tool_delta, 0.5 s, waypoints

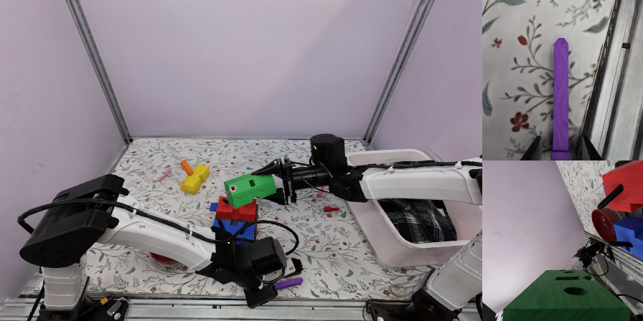R 43 431 417, -98 22 2, 19 88 -43, 60. L 67 631 239, 45 89 10, 23 -1 -97, 37. Camera 649, 0 64 77, 100 1 0

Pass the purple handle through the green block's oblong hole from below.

R500500500500500500459 L503500499500501501463
